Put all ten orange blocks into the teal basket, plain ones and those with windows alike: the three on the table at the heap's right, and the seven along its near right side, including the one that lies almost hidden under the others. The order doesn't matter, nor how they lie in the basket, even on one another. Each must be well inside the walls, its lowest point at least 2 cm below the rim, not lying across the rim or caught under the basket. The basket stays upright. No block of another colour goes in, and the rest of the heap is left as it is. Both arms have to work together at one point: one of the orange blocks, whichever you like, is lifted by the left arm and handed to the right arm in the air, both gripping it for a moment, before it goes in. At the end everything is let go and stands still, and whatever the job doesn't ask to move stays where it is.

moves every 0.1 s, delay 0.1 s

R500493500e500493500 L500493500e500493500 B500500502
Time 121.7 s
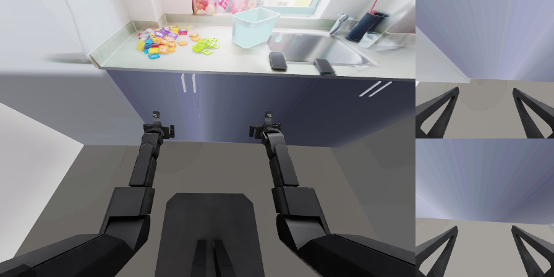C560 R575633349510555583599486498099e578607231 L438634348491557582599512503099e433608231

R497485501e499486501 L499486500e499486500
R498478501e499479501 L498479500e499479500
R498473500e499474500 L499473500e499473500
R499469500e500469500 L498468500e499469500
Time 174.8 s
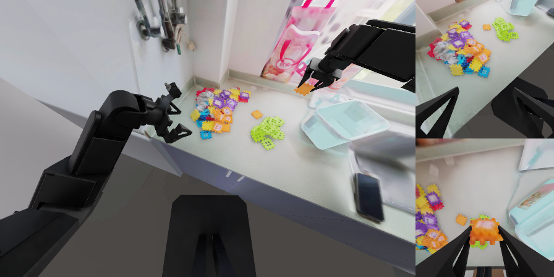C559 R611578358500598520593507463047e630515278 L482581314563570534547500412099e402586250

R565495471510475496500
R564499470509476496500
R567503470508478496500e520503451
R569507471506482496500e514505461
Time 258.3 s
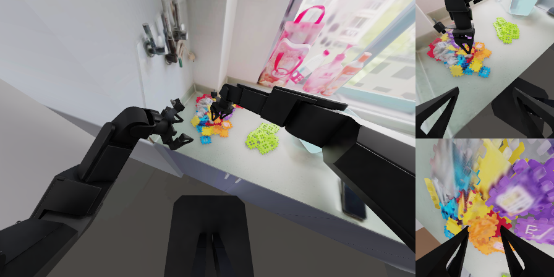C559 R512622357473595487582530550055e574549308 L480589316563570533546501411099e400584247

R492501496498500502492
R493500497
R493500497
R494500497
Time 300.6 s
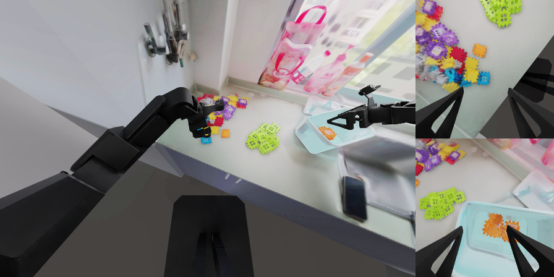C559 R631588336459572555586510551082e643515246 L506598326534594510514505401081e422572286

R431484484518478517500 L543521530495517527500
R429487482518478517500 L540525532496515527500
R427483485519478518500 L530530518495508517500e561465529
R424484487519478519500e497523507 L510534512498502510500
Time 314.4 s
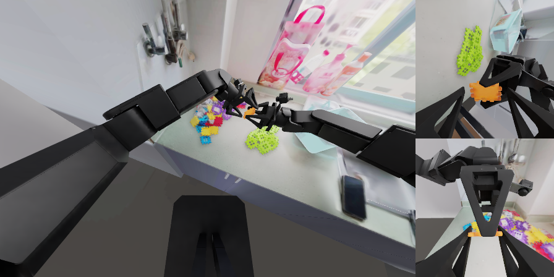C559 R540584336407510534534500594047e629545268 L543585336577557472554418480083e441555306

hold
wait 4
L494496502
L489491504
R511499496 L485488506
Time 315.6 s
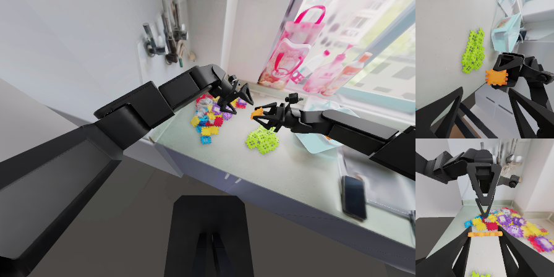C559 R554584335409515538539503592047e634539262 L537583339577558473554418481084e437554306

R572499499484514485500 L502494498
R572500501484514483500 L502494499
R574496505485514483500 L502494499
R576497507485516483500e510476477 L501495499
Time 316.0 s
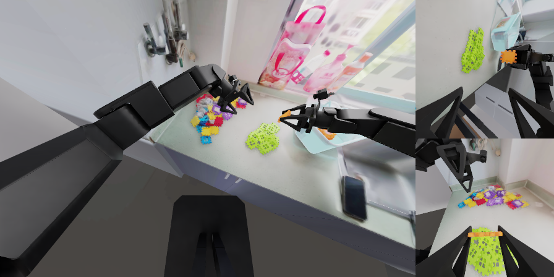C559 R582586333424545546558515580047e641526251 L537582338577557472554418480084e437554306

R577499506485516483500e507481480 L501496499
R576496507486516485500
R578499506485516483500
R578495509487517483500
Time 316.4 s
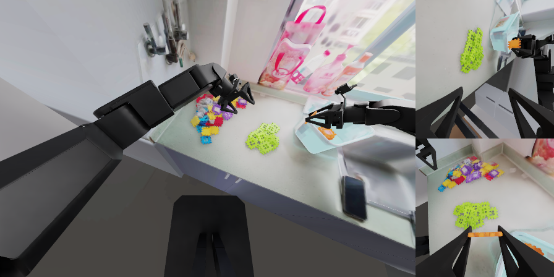C559 R607588333445570544574518565047e643520246 L538581338577557472554418480084e437553306

R578497507486517484500
R577503504484517484500
R576505507484518483500
R548528508484517484500
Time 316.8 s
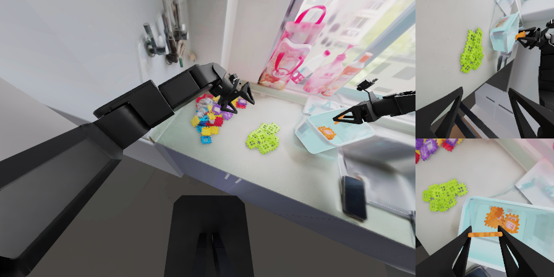C559 R639589333475591534590510542047e643518247 L538581338577557472554418480084e437553306

R524549508484516484500e488526530
R500556503489506492500e488529525
R489551504
R499534499
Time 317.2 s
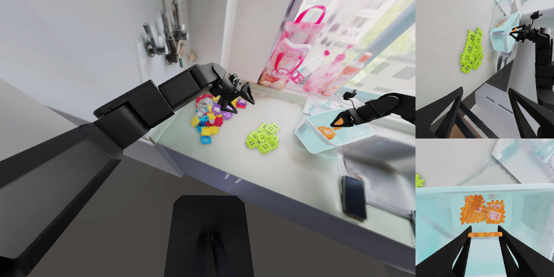C559 R648608336495598521597499526047e639526257 L538581338577557472554418480084e437553306

R505524496
R503514497499500499519
R496509498498499500519
R494505500499499501513
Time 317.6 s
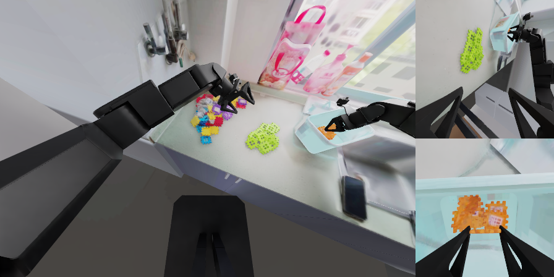C559 R651612335497598521597498524058e638529259 L538581338577557472554418480084e437553306

R495504500
R496504499
R495504499
R496504499
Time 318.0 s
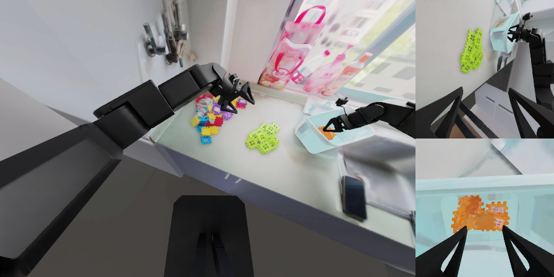C559 R651613335496598521597498524065e638529259 L538581338577557472554418480084e437553306

R497502500
hold
hold
hold
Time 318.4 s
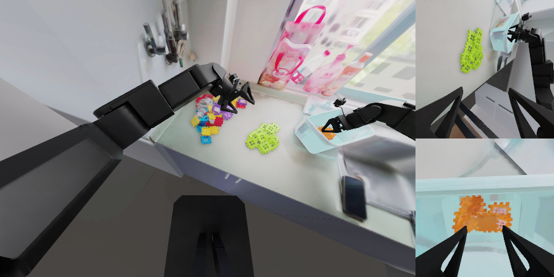C559 R650614335496598520597499525065e638529259 L538581338577557472554418480084e437553306

hold
R500491500
R500482500
R500463502
R501447502
R503435507504500499500
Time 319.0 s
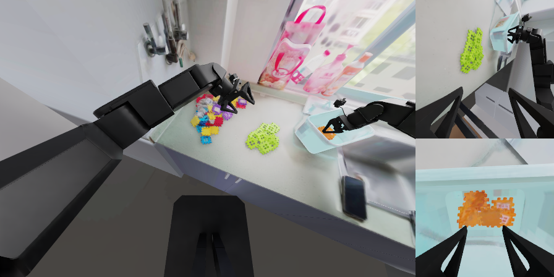C559 R649610333495599515597501525065e639528258 L538581338577557472554418480084e437553306

R501435509505499500500
R497451508505498500500
R499463506504499500500
R500476503
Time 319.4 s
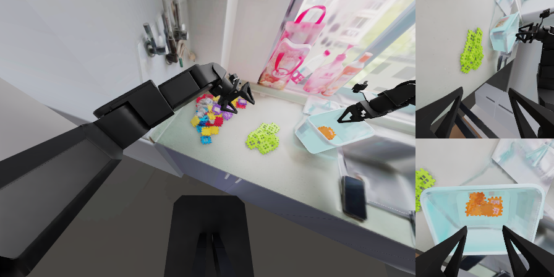C559 R649592334496599516597500525065e641521253 L538581338577557472554418480084e437553306

R501482505504500500500
R501486504503500500500
R501486503
R502486503503500500500
R502486504503500500500
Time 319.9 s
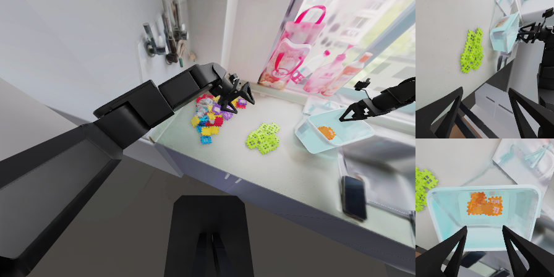C559 R649590334496598517597500525065e641520253 L538581338577557472554418480084e437553306

R502489502
R500494501
R499497500
R499498500
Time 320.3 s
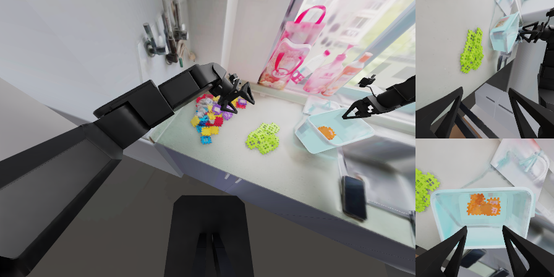C559 R649588335496598519597500525065e642519252 L538581338577557472554418480084e437553306

hold
hold
hold
hold
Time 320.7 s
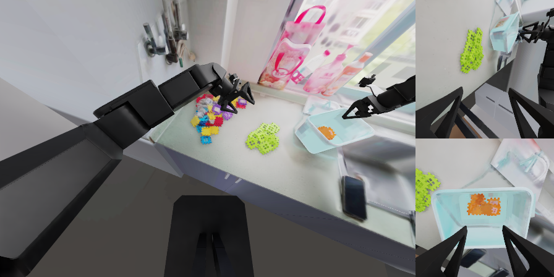C559 R649588335496598519597500526065e642519252 L538581338577557472554418480084e437553306

hold
hold
hold
hold
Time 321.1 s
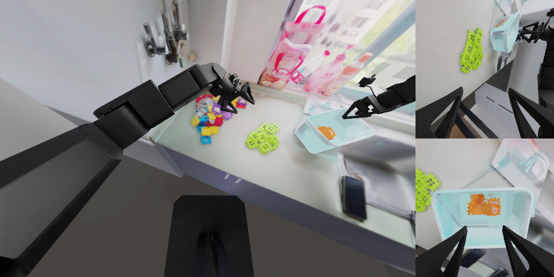C559 R649588335496598519597500526065e642519252 L538581338577557472554418480084e437553306

hold
hold
hold
hold
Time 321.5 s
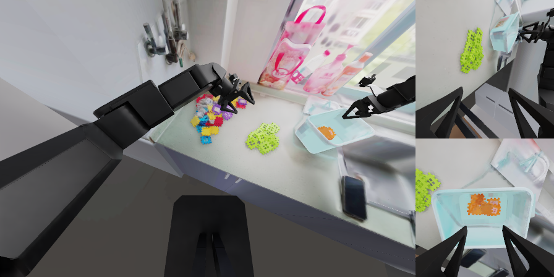C559 R649588335496598519597500526065e642519252 L538581338577557472554418480084e437553306

done
